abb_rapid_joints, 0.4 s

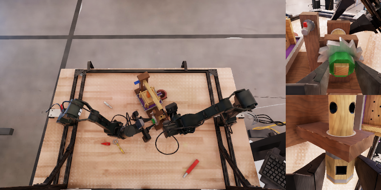R joints 16 100 53 -37 44 -14, 37 -143 78, 65 27 -71, 63 34 70, 32. L joints -14 124 51 52 -40 -14, -16 -34 75, 44 -86 -27, -89 -46 0, 30. Camera -298 5 1043, 43 1 -90, 1 -100 -1
T_ROB_R: MoveAbsJ [16.0,100.0,53.1,-37.1,44.2,-13.7], vmax, fine, tool0;
T_ROB_R: g_MoveTo 31.9;
T_ROB_L: MoveAbsJ [-14.3,124.2,50.9,51.7,-40.2,-14.1], vmax, fine, tool0;
T_ROB_L: g_MoveTo 30.0;

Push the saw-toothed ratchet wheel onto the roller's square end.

T_ROB_R: MoveAbsJ [16.0,100.0,53.1,-37.1,44.2,-13.8], vmax, fine, tool0;
T_ROB_R: g_MoveTo 19.4;
T_ROB_L: MoveAbsJ [-14.4,124.2,51.0,51.5,-40.4,-14.1], vmax, fine, tool0;
T_ROB_L: g_MoveTo 19.5;
